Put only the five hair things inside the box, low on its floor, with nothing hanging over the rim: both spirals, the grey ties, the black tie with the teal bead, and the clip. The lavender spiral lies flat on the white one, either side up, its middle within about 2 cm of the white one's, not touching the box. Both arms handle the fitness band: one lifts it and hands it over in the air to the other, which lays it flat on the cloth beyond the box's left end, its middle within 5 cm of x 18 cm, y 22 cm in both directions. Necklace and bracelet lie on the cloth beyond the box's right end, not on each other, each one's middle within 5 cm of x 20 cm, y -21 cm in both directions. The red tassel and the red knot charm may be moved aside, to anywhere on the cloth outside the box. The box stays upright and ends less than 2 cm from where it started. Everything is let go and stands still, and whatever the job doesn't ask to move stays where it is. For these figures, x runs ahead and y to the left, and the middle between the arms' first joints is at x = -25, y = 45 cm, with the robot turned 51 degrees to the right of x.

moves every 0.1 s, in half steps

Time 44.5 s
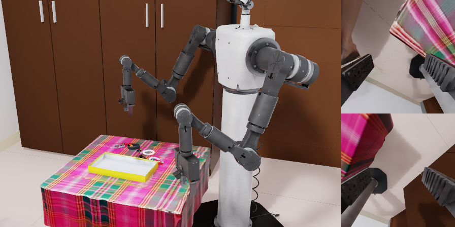C520 R439693789499600499462500593080e499674820 L517698585505600499463503593080e578677607

R499502494500502500500e500500497
R495510476498508499500e499498484
R494516452497516498500e499496469
R492520431496522495500e496494456
R491524413496524495500e496490446
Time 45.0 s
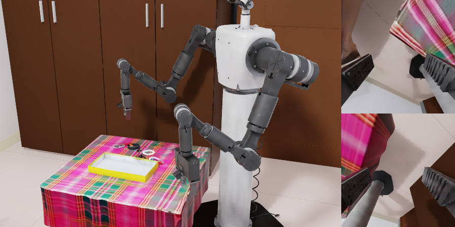C520 R438697779501600498477502597080e498673814 L517698585505600499463503593080e578677607

R494524397498528496500e496486439
R500526389498530496500e497484435
R503524381500528497500e498480430
R509522380501528498500e498478430
R512518383501528498500e498476433
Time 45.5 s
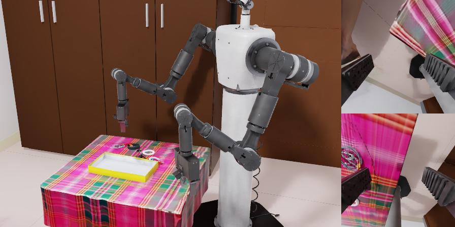C520 R438704750502600499508501600080e497669798 L517698585505600499463503593080e578677607

R514514393503524500500e500474437
R515510405502520501500e503476444
R514508420502516501500e503480454
R512506441502512501500e503484467
R508502463500506503500e503492480
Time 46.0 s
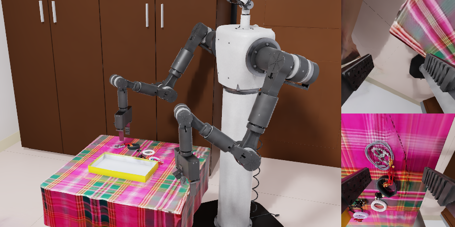C520 R440706731500600501525499597080e497664787 L517698585505600499463503593080e578677607

R505502484e502498491
R504502495
R502502497
R501502496
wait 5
R501504498500504500460
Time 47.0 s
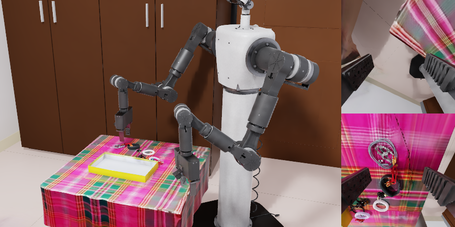C520 R440706730499600501526499597072e498664786 L517698585505600499463503593080e578677607

R502510497500506500460
R504512495500506500461
R502512497500508500478
R502508497500504497492
R502506497500502497500
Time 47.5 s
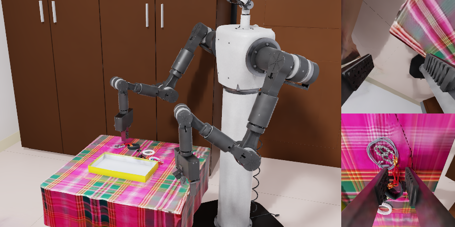C520 R441708729500600501531499595025e499664785 L517698585505600499463503593080e578677607

R502508497500504500500
R502508497
R501506498500504500500
R501506498
R502508497500504500500
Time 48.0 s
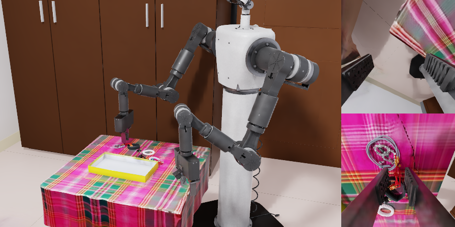C520 R441710728499600501534500594025e499664784 L517698585505600499463503593080e578677607

R501506498
R501504498e493500510
R500506500e491500511
R498506503
R499504502
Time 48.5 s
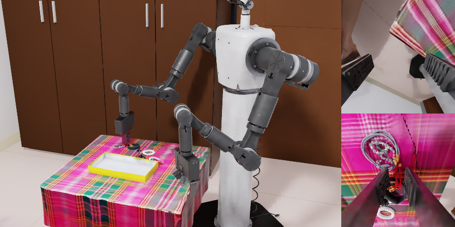C520 R442712727500600500535499594025e499665785 L517698585505600499463503593080e578677607

R500504500
R500506500
R500506503
R502504501
hold
R500504500
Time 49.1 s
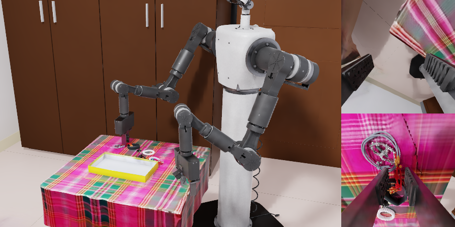C520 R441712727500600500535500594025e499665785 L517698585505600499463503593080e578677607

R500504500
R500504500
R500506500
R500504500
hold
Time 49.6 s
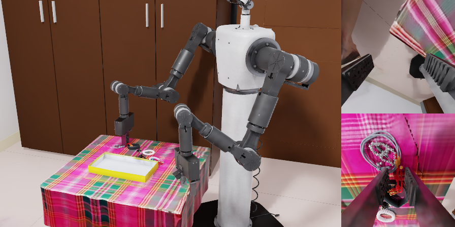C520 R441713727500600500535500594025e500665785 L517698585505600499463503593080e578677607

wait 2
R500504500
R500510500
R500508500500500500495
R502502501500500500495
R502500501500500500494
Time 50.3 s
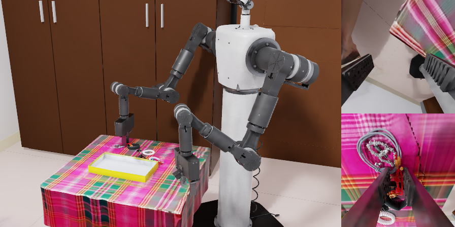C520 R441715727500600500535500594019e500665785 L517698585505600499463503593080e578677607

R500500500500500500494
R500500500500500500494
R499500502500500500494
R500500500500500500495
R500500500500500500495
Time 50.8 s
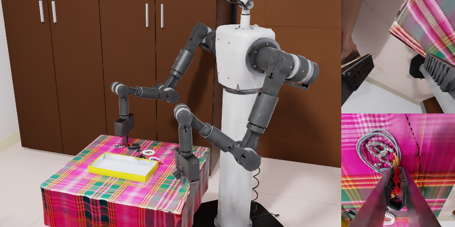C520 R441715727500600500535500594011e500665785 L517698585505600499463503593080e578677607

R500500500500500500495
R500500500500500500507
hold
R500488500
R500476500
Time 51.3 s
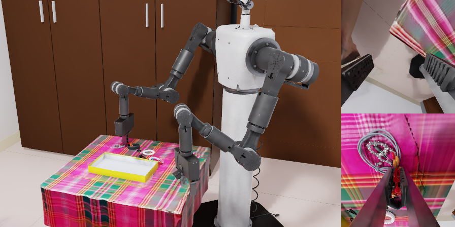C520 R441714728500600500535500594011e500665785 L517698585505600499463503593080e578677607

R498472499
R498472499
R498472499
R498472499
R498470499
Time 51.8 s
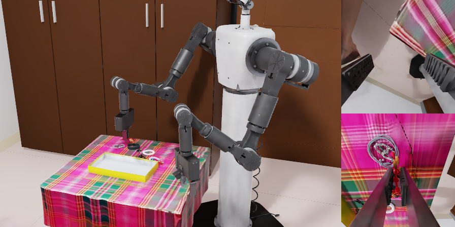C520 R442707728500600501535499594011e498664785 L517698585505600499463503593080e578677607

R498482499
R498494499
hold
hold
R494502498e497496498
R482502491500494500500e489488494
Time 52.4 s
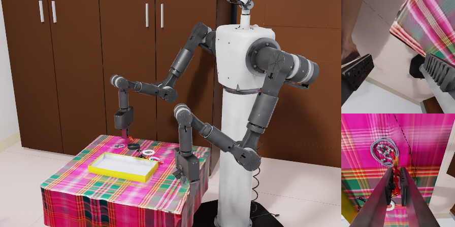C520 R441705728500600501534499594011e497662784 L517698585505600499463503593080e578677607

R468502483500484500500e479474489
R455502476499478502500e468462486
R446502471499474502500e462452481
R439502471502470501500e457442477
R439500471502470501500e455434476
